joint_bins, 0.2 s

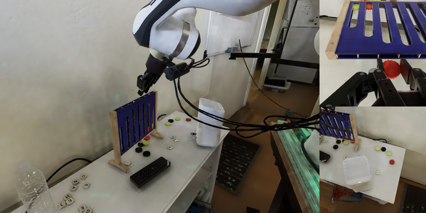R joints 73 60 -76 -126 95 141 -47, 632 -41 273, 49 -10 -87, 19 98 0, 31. Camera 336 571 515, 31 -85 -42, -94 -35 0

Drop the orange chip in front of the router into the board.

127 125 129 128 127 130 127 0
